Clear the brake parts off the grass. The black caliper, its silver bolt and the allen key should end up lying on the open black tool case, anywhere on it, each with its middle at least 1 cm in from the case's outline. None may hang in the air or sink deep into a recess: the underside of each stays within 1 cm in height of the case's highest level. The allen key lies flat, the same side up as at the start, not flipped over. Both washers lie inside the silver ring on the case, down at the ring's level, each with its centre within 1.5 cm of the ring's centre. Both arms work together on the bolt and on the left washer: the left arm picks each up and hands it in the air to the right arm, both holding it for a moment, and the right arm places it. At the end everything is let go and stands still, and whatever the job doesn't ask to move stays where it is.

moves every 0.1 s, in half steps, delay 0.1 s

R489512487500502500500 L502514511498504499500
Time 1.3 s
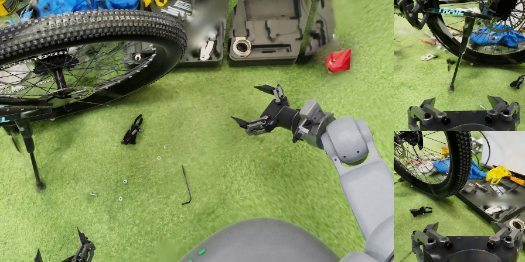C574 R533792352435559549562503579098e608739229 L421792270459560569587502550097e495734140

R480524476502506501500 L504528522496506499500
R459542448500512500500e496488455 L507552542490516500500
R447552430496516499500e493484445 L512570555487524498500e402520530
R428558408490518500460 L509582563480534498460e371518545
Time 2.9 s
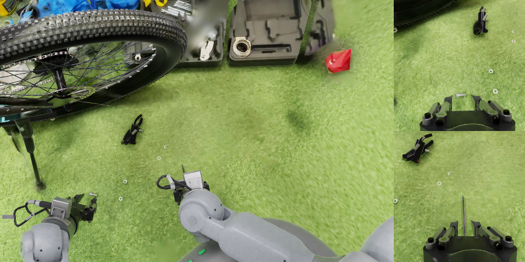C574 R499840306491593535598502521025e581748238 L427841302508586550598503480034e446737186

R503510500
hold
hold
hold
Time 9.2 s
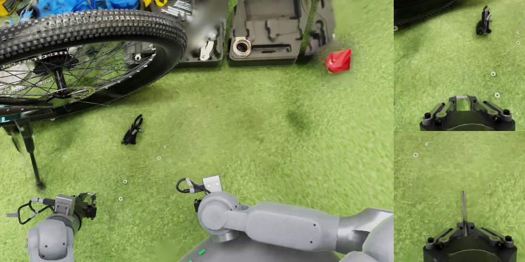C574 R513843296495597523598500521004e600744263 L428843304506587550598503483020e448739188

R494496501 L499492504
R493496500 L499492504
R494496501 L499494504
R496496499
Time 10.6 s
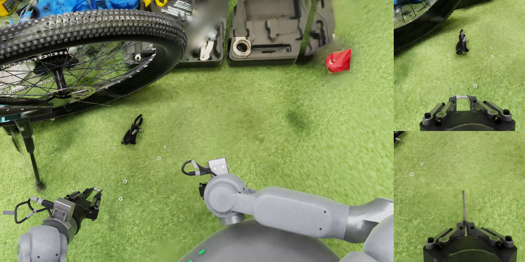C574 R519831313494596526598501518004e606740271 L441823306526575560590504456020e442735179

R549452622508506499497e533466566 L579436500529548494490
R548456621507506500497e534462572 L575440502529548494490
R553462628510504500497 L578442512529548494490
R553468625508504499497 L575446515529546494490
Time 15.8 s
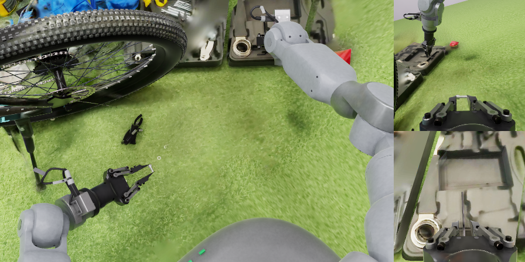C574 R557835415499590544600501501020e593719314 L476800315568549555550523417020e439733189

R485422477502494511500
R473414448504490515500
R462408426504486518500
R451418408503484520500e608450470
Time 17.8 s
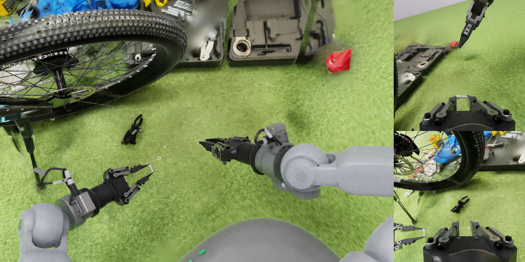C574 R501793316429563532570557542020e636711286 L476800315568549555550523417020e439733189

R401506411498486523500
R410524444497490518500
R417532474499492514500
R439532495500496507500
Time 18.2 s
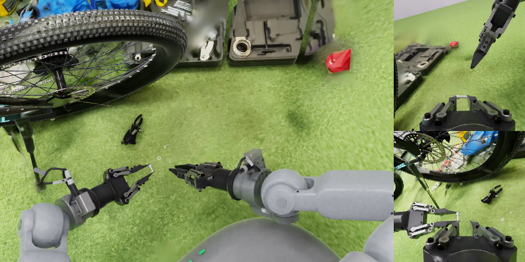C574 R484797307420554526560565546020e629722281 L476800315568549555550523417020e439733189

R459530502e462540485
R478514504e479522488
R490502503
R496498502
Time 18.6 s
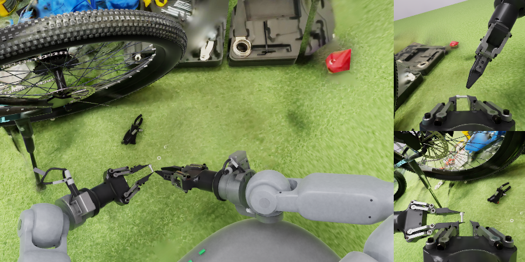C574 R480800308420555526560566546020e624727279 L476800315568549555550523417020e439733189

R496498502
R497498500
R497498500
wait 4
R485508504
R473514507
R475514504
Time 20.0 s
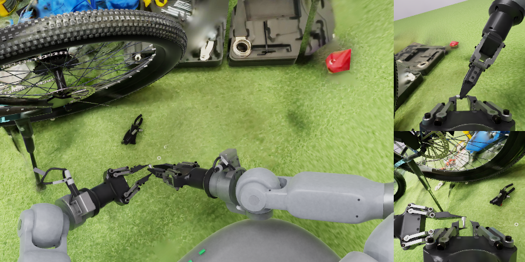C574 R475802310420554526560566546020e620731279 L476800315568549555550523417020e439733189

R500502497500498500486
R501502498500500500491
hold
hold
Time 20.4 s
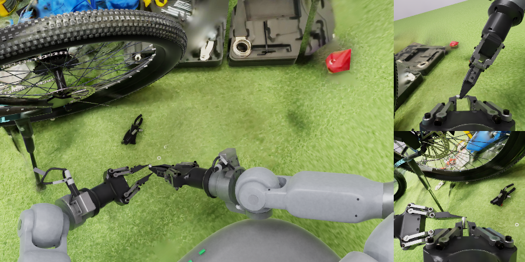C574 R475802310420554526559566547008e619731279 L476800315568549555550523417020e439733189

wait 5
L500500500500500500514
L500500500500500500513
L498500499500500500510
hold
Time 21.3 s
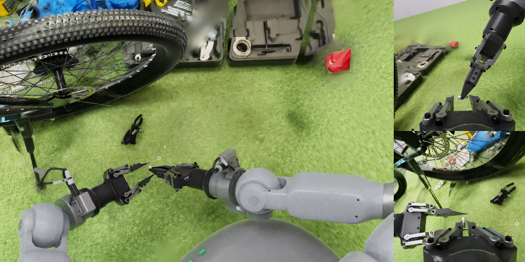C574 R475803309420554526559566547008e620730279 L476800315568549555550523417031e439733189

hold
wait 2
R517490497 L485492489
R532480494 L472482480
R562470503500506493500 L452478468495498504500
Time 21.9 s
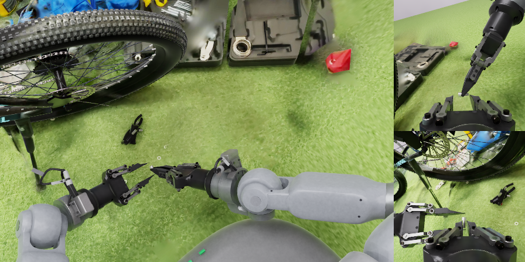C574 R478801308420554526559566547008e623728280 L473798313568549555550523417031e437732187

R583462518502510487500 L442480458490496507500
R588466549505512484500 L427518457478490516491
R588480579506512482500 L422556458468486524491
R584492598506512482500e532460511 L436584469465488524493
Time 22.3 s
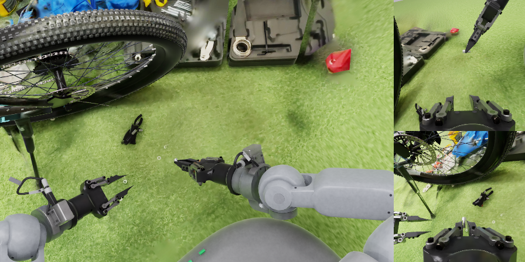C574 R495796317429562533570557542008e632719282 L458803304558565550554516417025e433729183

R581502603503514482500e523470506 L447598481468488524500
R572506609503516482500 L464614489470488520500
R571510613506514482500 L471620492471490519500
R565514614505512484500 L482614497474492516500
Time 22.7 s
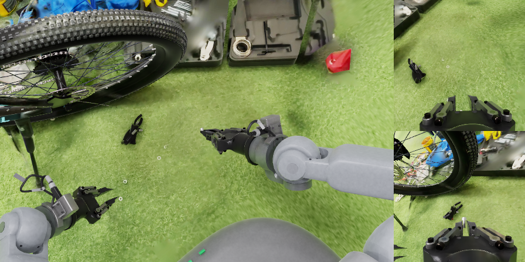C574 R510797337441570540580547537008e635713285 L449825301542582538559507419023e434729190

R565520614503512482500 L489604502479492512500
R563524617503514482500e486510512 L494578501486494509500
R561526616503514482500e479518509 L495556496491496506500
R557528616503514485500 L497526498
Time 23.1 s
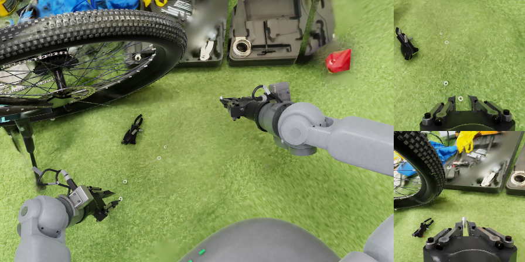C574 R523801359454576546588535530008e633713290 L448841302535588531562503421023e438731200

R557530616503514485500 L498508499
R557536613502514484500
R554540609502512484500
R551546606502512484500
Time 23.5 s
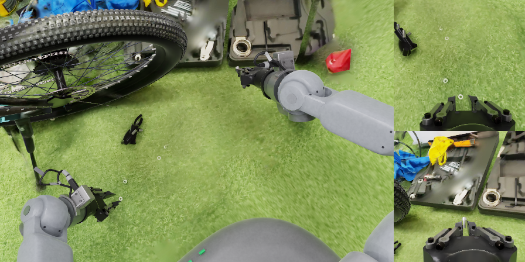C574 R534807383466579551594525524008e625717295 L447842302535589530562502421023e439732201

R550550605502514484500
R545556605500514483500
R545562602500514483500
R539572595500514483500
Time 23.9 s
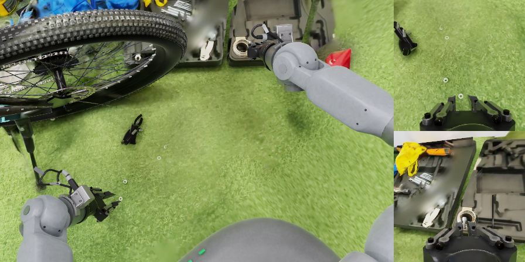C574 R543816405481581556598513515008e612721303 L447842302535589530562502421023e439732201

R535584587500512483500
R523586561499510487500
R516586539498510489500
R507572515497506493500
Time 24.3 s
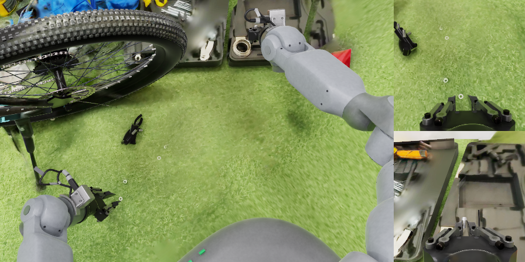C574 R548830421493581558600503508008e593723310 L447842302535589530562502421023e439732201

R500554503
R503538500
R502526501
R498514499
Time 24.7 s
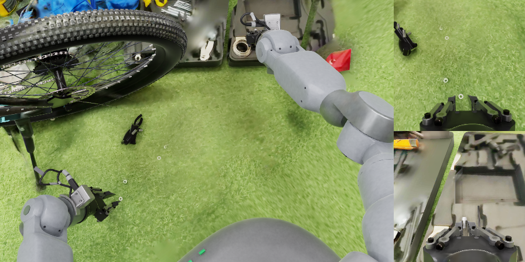C574 R548838422494582557600502507008e583724312 L447842302535589530562502421023e439732201

R500506497
hold
hold
R498502499500500500510 L500512500
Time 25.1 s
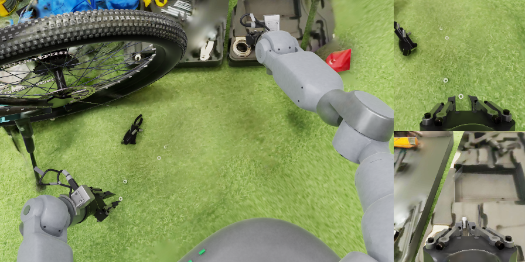C574 R548838422494582557600502507009e581724312 L447842302535589530562503421023e439732202

R498502499500500500510 L500526500
R498502499500500500508 L503532500
L500532497
L500524497
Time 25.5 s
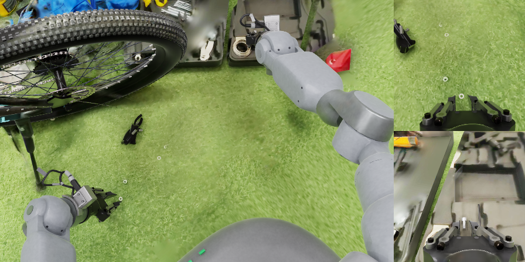C574 R548839421494582557600502507017e581724312 L448848302535589530562503421023e441732205

L500518497
L500510500
L502508501
L500506500
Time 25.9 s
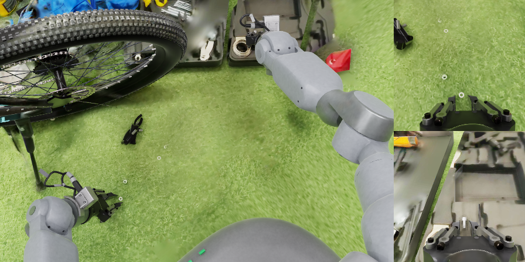C574 R548839421494582557600502507017e581724312 L448850303535589530562503421023e442732207

L501508498
L501508496499500502485
L500506493497500500485
L501506491498500499490
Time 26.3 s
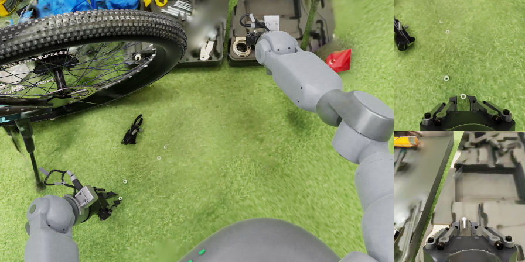C574 R548839421494582557600502507017e581724312 L448850303535589530561503421010e442732208

L500504493
L500504493
L502504494
L502488494
L502470494
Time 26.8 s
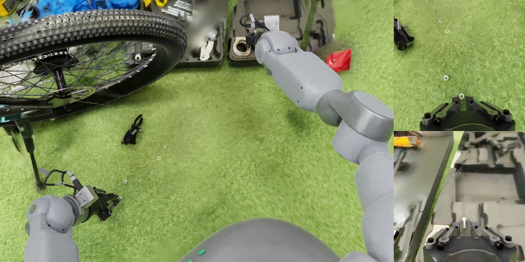C574 R548839421494582557600502507017e581724312 L448850302535589530562502421010e442732206

L500458503
L502454514
L503472510
L503488507
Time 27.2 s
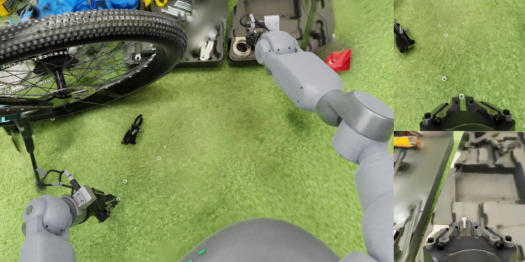C574 R548839421494582557600502507017e581724312 L448844302535589530562502421010e440732203

L502494504
L501494506
L500494507
L499496504
L499496504
L499496504
L498498503
hold
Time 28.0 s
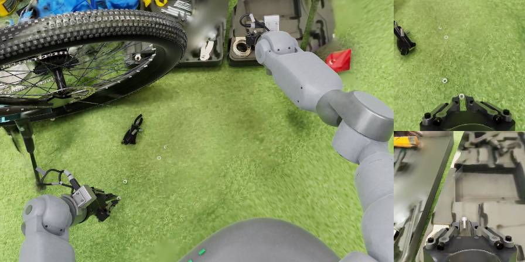C574 R548839421494582557600502507017e582724312 L448843302535589530562502421010e440732202

hold
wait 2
R501478496 L504490501502502501500
R500458493 L508478503504504501500
R494432481499494509500 L513464502507508500500
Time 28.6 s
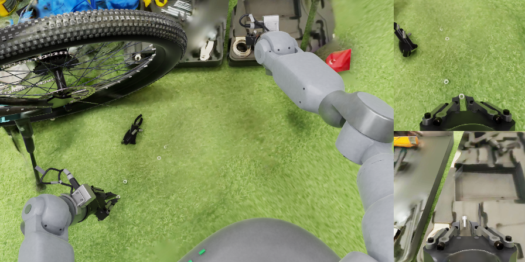C574 R548836420495582556600501507017e588724310 L448841303535588531561504421010e439731201

R491416469498488516500 L519454501510510500500
R486410441498484523500 L525438506517516497500
R474408417496480529500 L531428505522522496500
R465422398496478529500 L531428505526524499500
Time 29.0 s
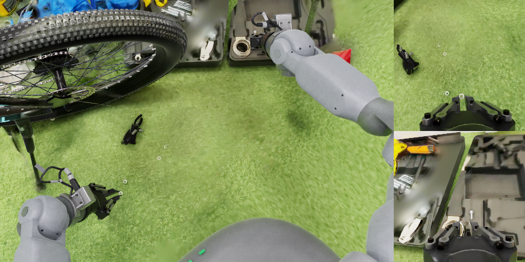C574 R544821406476582551597518517017e610720304 L452829304540584537552513415010e435730194

R462428396497478528500 L535430506526526499500
R458442388497478528500 L539436508527526497500
R457448389496480529500 L536440509527524497500
R456456384494480528500 L539446508527524497500
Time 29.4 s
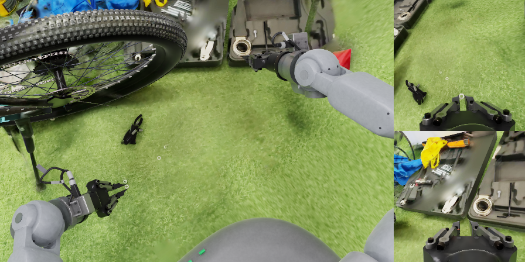C574 R535810384451576543587539529017e628713296 L459815306548576544536529411010e432728188

R453460384494480525500 L544446515527526497500
R450466382494480525500 L548452520526524499500
R448468381494480528500 L550456524523522499500
R447476380494480528500 L547466524517518500500
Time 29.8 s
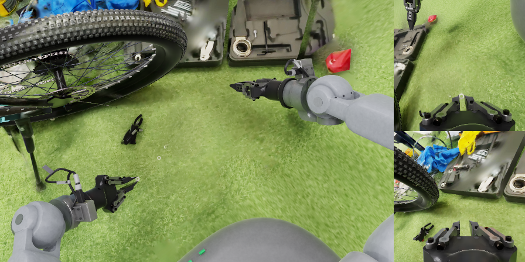C574 R523803357429564531570559540017e637708290 L470803311558565548520546414010e432728188

R444478383494480525500 L544472527513512499500
R438484381493480527500 L533482519508508499500
R435486379493480527500e498534459 L524490515506506499500
R432492379493480527500e487548456 L513498507
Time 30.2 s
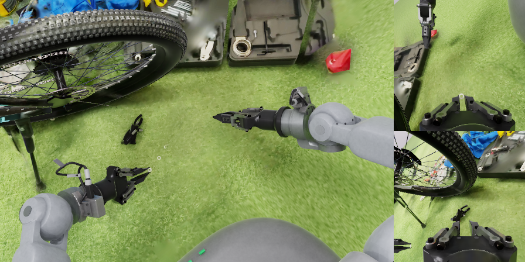C574 R513800336416552518554570546017e638710285 L475800315561562549516551415010e433728190

R425490386490480530500 L506500502
R416498397490482530500
R411506405492482529500
R409512431492484524500
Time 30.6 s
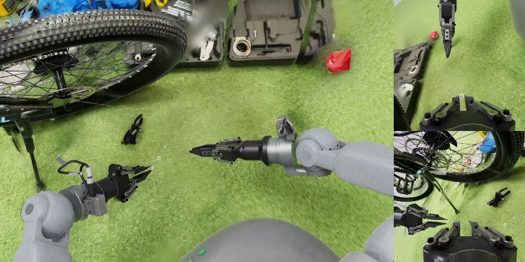C574 R495798315405533503530582548017e632720279 L476799315561562549516551415010e433729190

R415518458494486518500e426570486
R432518481497494510500e439552488
R449514495
R477508498
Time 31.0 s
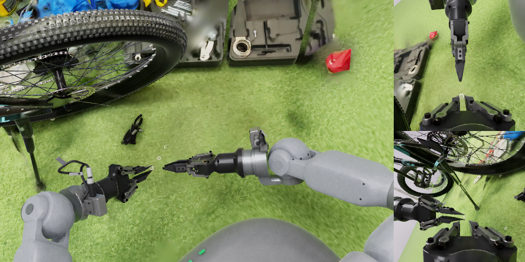C574 R481801309403524497520585548017e621730277 L476800315561562549516551415010e433729190

R493504500
R501504498
hold
hold
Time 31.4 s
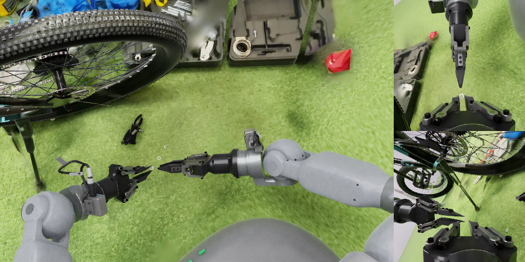C574 R480801309403524497520585548017e619732277 L476800315561562549516551415010e433729190

hold
R487504498
R472508497
R474506498
R484504498
R492506501
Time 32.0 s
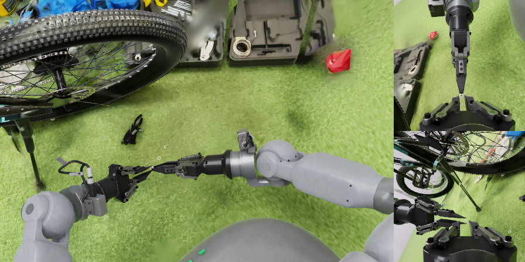C574 R476802309403524497520586548017e616734277 L476800315561562549516551415010e433729190

R493504503
R497502500500500500483
R500500500500500500483
R500500500500500500491
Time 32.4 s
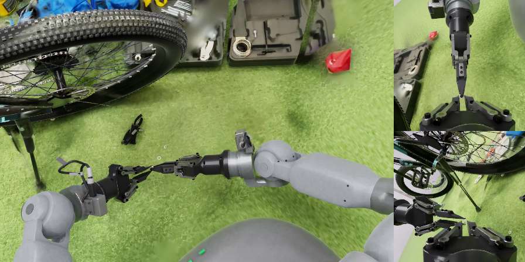C574 R475803309403524497520585548002e615734277 L476800315561562549516551415010e433729190

hold
hold
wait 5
L500500500500500500512
L500500500500500500512
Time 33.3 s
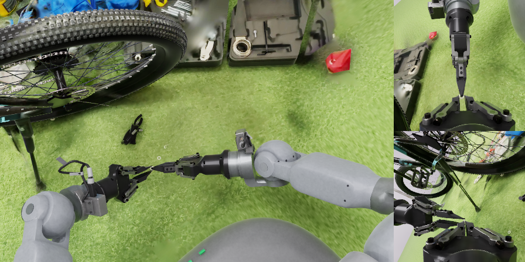C574 R475802309403524497520586548002e615734277 L476800315561562549516551415016e433729190

L498500499500500500509
R500504503
R500504503
hold
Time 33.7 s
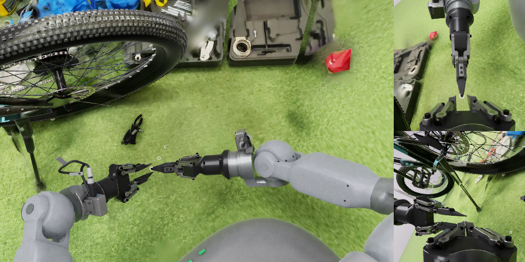C574 R475802309403524497520586548002e617733277 L476800315561562549516551415021e432728189

hold
R523496502 L487488491
R543492502 L476476482
R576488521497512493499 L458462472500490497500
R597484541494524488499 L453454463497480493500
R602486564493528485499 L441462452495466489500
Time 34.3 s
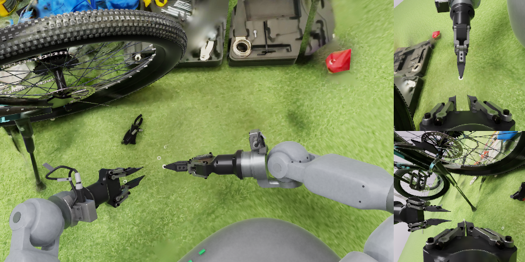C574 R489802312404529504528586543002e625728275 L468793309559562552523549416021e430725181

R598490586493532485499 L439466451495456486500
R592496604495534484499e541472471 L442484448493452485500
R587504605495532484499e527482470 L448490452495452484500
R577504612495534486499 L450500454493452483500
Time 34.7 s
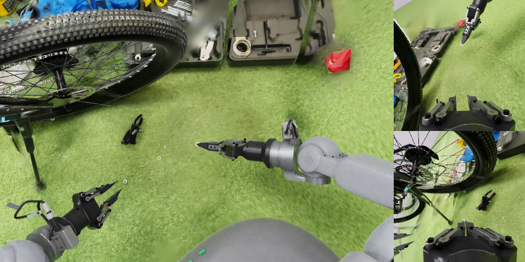C574 R509802333413542526549583527002e635721270 L452790299542558569560540430021e431720160

R574510613493534485499 L448504452493452483500
R571514613492534484499 L447506454495452484500
R569516617493534485499 L446512451492452484500
R562522619493534485499e473526500 L442512448493452483500
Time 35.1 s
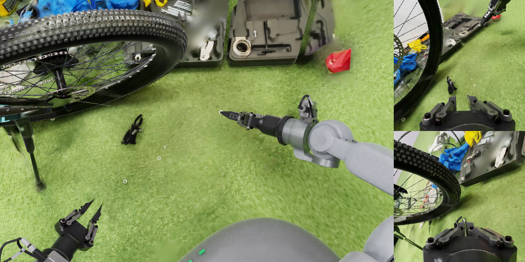C574 R523807355428554543563577509002e633723270 L439792289522558578585527456021e435716145

R559526620492534484499e462536505 L438510445495452484500
R552528619492534487499 L434510442493456485500
R551532621493534485499 L434504442494460488500
R546544617492536484499 L446500456496474492500
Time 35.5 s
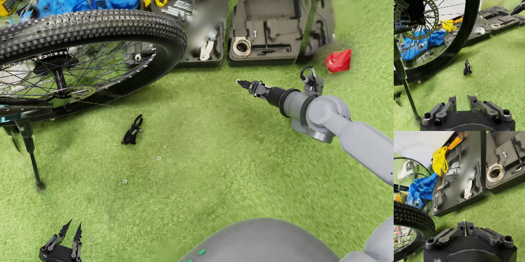C574 R532812376444563553571570491002e625728274 L426794278505560580597518481021e439713136

R540546618491536486499 L465498470496486495500
R528560612491536486499 L481496486498494499500
R523570608492536484499e383538559 L494498495
R501578580491530486499e380530553 Le508506499
